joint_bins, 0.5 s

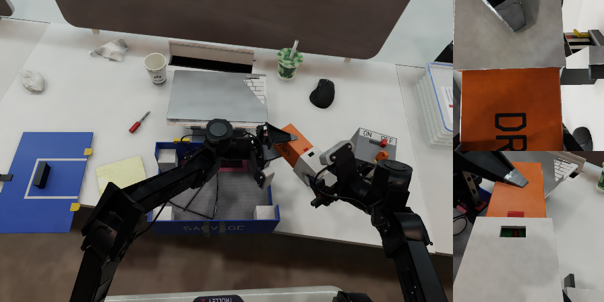R joints -6 58 47 -27 -34 -23, 310 -240 209, 71 48 -51, 56 -83 -1, 51. L joints -40 128 92 35 47 92, 379 -188 209, 4 -100 0, -1 0 -100, 68. Camera 4 8 850, 49 -5 -87, -4 -100 4

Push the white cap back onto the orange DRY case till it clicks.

136 136 131 135 134 134 29 128 128 128 128 128 128 78
